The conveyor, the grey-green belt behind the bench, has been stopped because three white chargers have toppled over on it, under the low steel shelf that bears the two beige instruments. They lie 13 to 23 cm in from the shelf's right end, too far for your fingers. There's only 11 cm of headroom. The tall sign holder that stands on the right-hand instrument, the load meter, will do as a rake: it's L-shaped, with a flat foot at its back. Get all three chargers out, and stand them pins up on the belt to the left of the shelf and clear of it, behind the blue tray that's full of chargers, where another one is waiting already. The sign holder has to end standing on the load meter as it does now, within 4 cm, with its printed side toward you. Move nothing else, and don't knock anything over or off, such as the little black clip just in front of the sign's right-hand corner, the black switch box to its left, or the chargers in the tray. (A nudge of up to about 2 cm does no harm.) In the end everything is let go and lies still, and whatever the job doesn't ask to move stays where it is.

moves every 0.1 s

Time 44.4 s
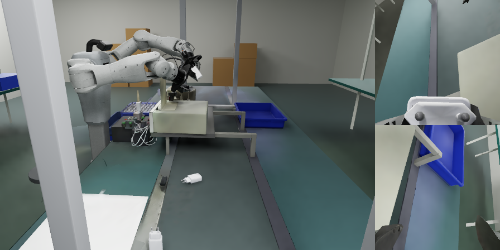C518 R508555576563546562554416507059e389537527 L515546640529547417418557504038e424502724

R485513441472502474500 L503501573502483507490e471503543
R486519443468500476500 L503500573502483507490e471507541
R488531447465500480500 L501499572500483508490
R488540449464500483500 L502500572500482509490
R490553457463499489500 L502500572499481509490
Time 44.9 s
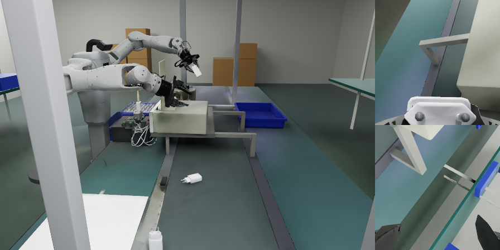C518 R503568546583546531519424562059e370539522 L517548678546556431413544478038e410504741

R492560460462500493500 L502500572498481508490
R494565470461498499500 L502501572498481509490
R495569474461498505500 L503501573498480509490e482515519
R498569479463495510500 L503500572497479509490e484516517
R497570480465492514500 L502500571496479508490
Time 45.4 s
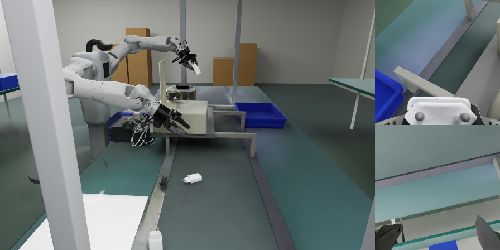C518 R502601529580560497515485598059e372542522 L518549715558563448421528446038e401509750

R498568478470486518500e527521506 L502505570496479509490
R497567478474480522500e530524509 L502510571496479510490
R498556478482482520500 L501522568496479510490
R498545482487485518500 L500533564497478510490
R500529487491490513500 L499549554497477511490
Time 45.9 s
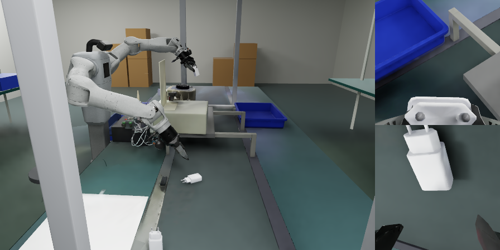C518 R500628520560580493483522596059e386550526 L519557747563570466442514420038e400512752

R500519491495493509500 L498558544496477511490
R500508496498497505500 L496568531496478511490e504523506
R500502497 L495573524497478511490e505525505
L494576513497478511490
L493577510498478511490
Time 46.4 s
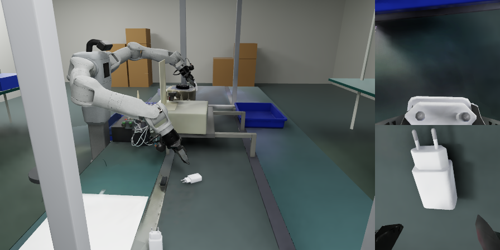C518 R500632518553584492476524594059e391550528 L518591765560580491484501401038e403522754

L493568506499482511490
L494560505500485510490
L497542503500489507490
L496530501500493505490
L498514500500497503490
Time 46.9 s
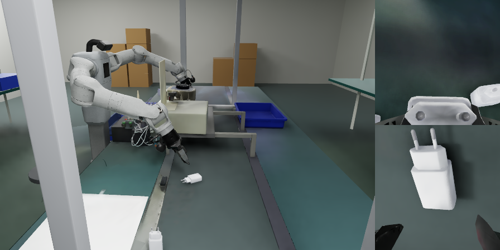C518 R500633518553584492476524594059e391550528 L516613767550586503506500400038e411527750

L499506498
L500501498
L500501498
hold
L500501498
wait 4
R507509499 L500511500500499500490
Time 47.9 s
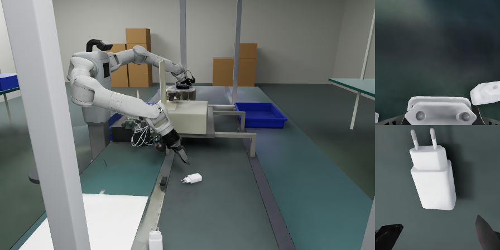C518 R501633518553584492476524594059e392551529 L517614767550587503506500400038e412528750

R514518498 L501522499
R518527496 L500540500500498500490
R519531494 L500552499500497500490
R516529494 L497555499501497502490
R513525494 L497550499501498502490e524518479
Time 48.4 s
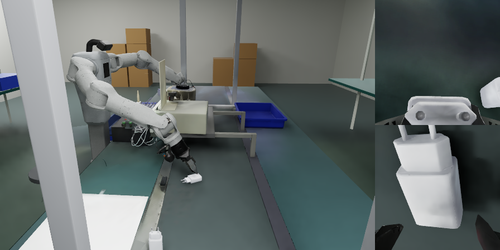C518 R510646518554584493476523594059e404557538 L518634766551586504511498401038e418536745

R510519494 L498536500e523509477
R508516495 L496525502503500502490
R504509496499500500460 L499514502
R500504497499500500460 L498511501
R499501498499500500460 L499506503
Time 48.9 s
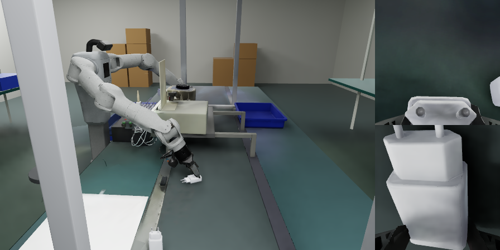C518 R513650517554584492476524594042e410561545 L518643766551586505512499401039e427538736

R499501498499500500460 L497504502e506500492
R499501499500500500460 L495504502
R498501499500500500460 L495504502
R498501499 L495504502
R499501499 L495504502
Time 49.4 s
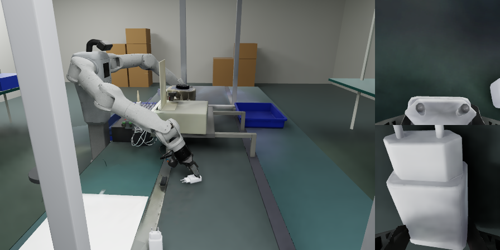C518 R513650517554584492476524594042e409561544 L519643766551586506511500401038e428538734

L495504502
L495504502
L495504502
L495504502
R499487499 L495502502500500501515
R499474499 L495501502500500501515
R503452501507510497490 L496501502500500501513
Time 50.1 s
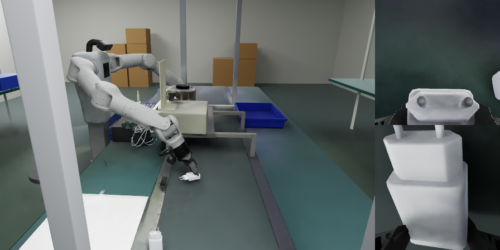C518 R512644515552585491479523595042e407558540 L517644766550587505511500401051e428537735

R505439506514520496490 L501497502
R507429507519527495490 L501484502
R507425508522532495490 L500470501
R506424508522533494490 L501450502
R505424509522533494490 L500439501
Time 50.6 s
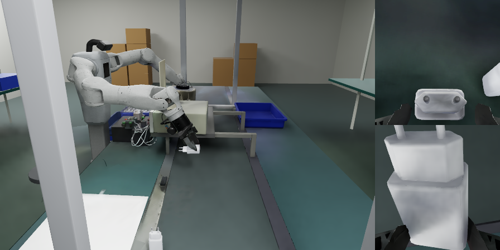C518 R512612517553585491534489594042e400552534 L515632766548588506511500401052e425527737

R504426515523534495490 L503430500500503497500
R504422520525537495490 L505428497500507495500
R504424537528539495490 L506425494501515492500
R504431551529537495490 L506424491502521491500
R505451561529528498490 L506422491503522491506e470474511
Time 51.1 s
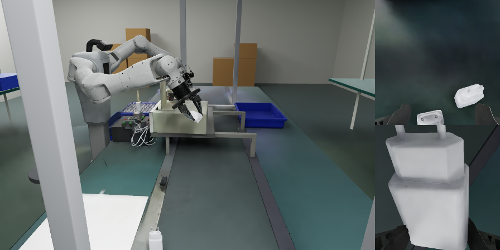C518 R513581532552585495579454540042e403549535 L516598762555583495486503401053e414507740

R505468562531524501490 L507422491504522491506e473479509
R505480566533522503490 L507423484503522490506
R505487568534520504490 L506424481504522491500
R504494569529510506490e512501511 L504432469505523491500
R503497571524502506490e512501511 L503438460506523491500
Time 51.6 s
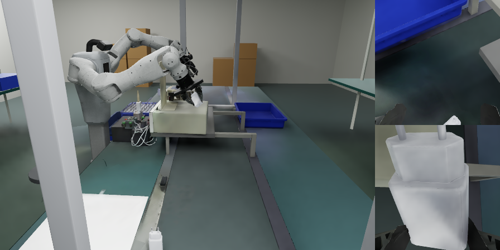C518 R515574566547584528588455486042e411550542 L518564750560576476448514416060e405497741

R504497569519496504490 L500455446506523492505e486485497
R503497571517490502490 L500466437506523492505e487488498
R503497570517489502490 L498480428504523492500
R503497570517489502490 L496489427505523492500
R503497561515491502490e514502519 L495497427505523493500
